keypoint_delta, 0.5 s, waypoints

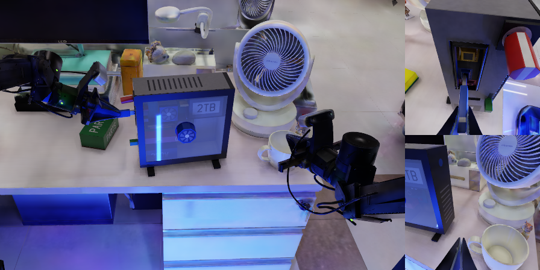R 225 523 634, -44 18 88, 89 -1 45, 0. L -179 536 719, 87 45 20, 26 -9 -96, 7. Camera 699, 3 64 77, 100 -5 0

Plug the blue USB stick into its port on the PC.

R501502501498498499498498499 L507499502498499507502497493
